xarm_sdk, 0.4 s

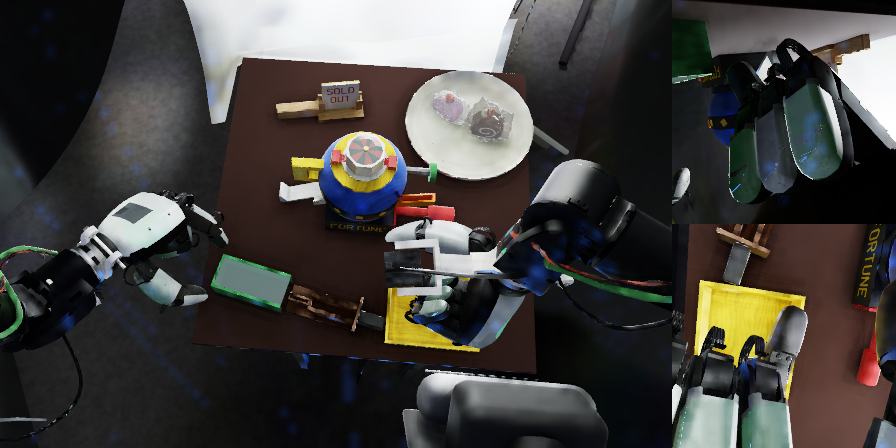R 327 -45 141, 73 39 -56, 49 27 83, 46, tips 45 107 70, 47 36 75, 21 76 6, 35 74 -10, 48 73 -25. L 331 210 40, -20 -84 -50, 97 -23 0, 59, tips 30 -112 75, 31 -27 78, 20 -73 13, 36 -71 1, 49 -73 -16. Camera 131 19 767, 35 3 -94, 7 -100 0
right.set_servo_cartesian([326.9, -45.4, 140.8, 123.8, 0.5, 118.6])
right.set_gripper_position(419)
right.move_thumb(44.6, 106.9, 69.9)
right.move_index(47.2, 36.1, 75.1)
right.move_middle(21.5, 75.9, 5.6)
right.move_ring(34.7, 73.5, -10.4)
right.move_little(48.1, 72.5, -25.0)
left.set_servo_cartesian([330.8, 210.2, 39.8, -179.5, 60.0, 77.1])
left.set_gripper_position(517)
left.move_thumb(29.9, -112.2, 75.0)
left.move_index(30.6, -27.2, 78.2)
left.move_middle(19.9, -73.1, 13.3)
left.move_ring(35.8, -71.5, 1.3)
left.move_little(49.0, -72.8, -15.8)

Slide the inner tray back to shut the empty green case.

right.set_servo_cartesian([309.1, -32.3, 121.0, 135.1, -3.6, 106.4])
right.set_gripper_position(388)
right.move_thumb(44.6, 107.3, 69.9)
left.set_servo_cartesian([331.0, 210.4, 39.9, -179.5, 60.0, 77.2])
left.set_gripper_position(578)
left.move_thumb(29.9, -111.6, 75.0)
left.move_index(30.7, -27.8, 78.2)
